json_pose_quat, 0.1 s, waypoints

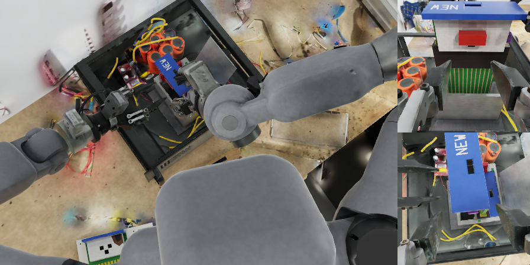R 412 -5 233, 49 19 -85, 43 -90 5, 63. L 442 63 192, 41 -87 -27, -90 -43 -1, 44. Camera 4 45 1293, 28 -5 -96, -19 -98 0
{"right": {"position": [0.412, -0.005, 0.233], "rotation": [0.039, -0.936, -0.219, -0.271], "gripper": 0.063}, "left": {"position": [0.442, 0.063, 0.192], "rotation": [0.319, 0.673, -0.429, 0.511], "gripper": 0.044}}

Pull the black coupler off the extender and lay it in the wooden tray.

{"right": {"position": [0.387, -0.019, 0.233], "rotation": [0.040, -0.934, -0.220, -0.278], "gripper": 0.064}, "left": {"position": [0.445, 0.052, 0.167], "rotation": [0.292, 0.707, -0.447, 0.464], "gripper": 0.046}}
